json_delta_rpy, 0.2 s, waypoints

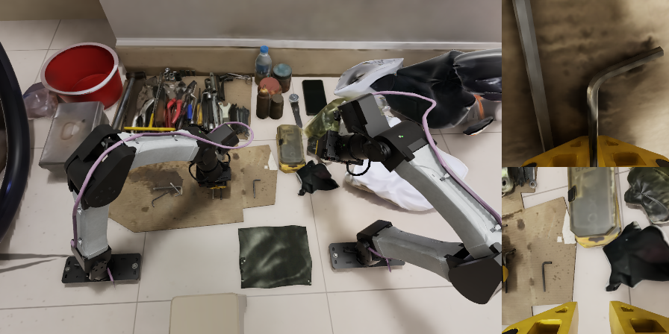R 222 -242 221, 48 26 -84, -6 -95 -32, 18. L 237 43 16, -1 -17 -99, 1 -99 17, 4. Camera -180 -24 863, 49 -3 -87, -5 -100 1

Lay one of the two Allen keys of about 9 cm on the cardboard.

{"right": {"position": {"x": 3.3, "y": 1.1, "z": 1.9}, "rotation": {"roll": 0.4, "pitch": -0.7, "yaw": 0.0}}, "left": {"position": {"x": 1.5, "y": -5.2, "z": 2.1}, "rotation": {"roll": -0.5, "pitch": -0.2, "yaw": -0.3}, "grip": 0.01}}
